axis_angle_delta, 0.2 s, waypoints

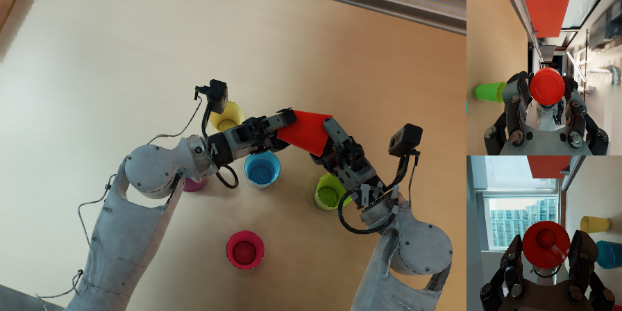R 518 -45 235, 64 77 0, 1 0 -100, 81. L 512 19 235, 64 -77 -1, 0 -1 100, 58. Camera 222 25 939, 28 9 -96, 30 -95 0

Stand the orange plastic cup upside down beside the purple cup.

right position: 0.0 0.0 0.0; gripper: 4.1
left position: 0.0 0.0 0.0; rotation: 0.05 0.30 -0.95 0.1; gripper: 1.7
